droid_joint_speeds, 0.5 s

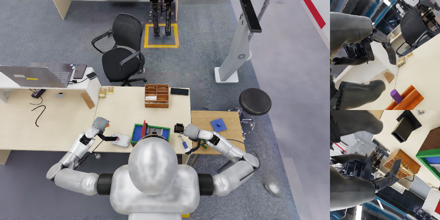R joints -39 -50 59 -108 55 15 -18, 355 -185 181, 32 1 -95, 40 91 15, 55, tips 49 111 115, 44 180 115, 15 109 55, -1 115 59, -24 114 57. L joints -21 57 -34 -97 -55 -15 -2, 429 384 167, 36 26 -90, -86 47 -21, 35, tips 42 -119 94, 44 -151 129, 17 -105 64, 1 -110 63, -23 -110 63. Camera -118 -38 1402, 48 0 -88, 1 -100 0

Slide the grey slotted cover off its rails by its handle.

[-0.12, 0.94, 0.21, 0.51, 0.43, 0.21, -0.12, 0.37, 0.000, 0.000, 0.000, 0.000, 0.000, 0.000, 0.000, 0.000, 0.000, 0.000, 0.000, 0.000, 0.000, 0.000, 0.000, 0.00, 0.00, 0.00, 0.00, 0.00, 0.00, 0.00, 0.56, 0.000, 0.000, 0.000, 0.000, 0.000, 0.000, 0.000, 0.000, 0.000, 0.000, 0.000, 0.000, 0.000, 0.000, 0.000]
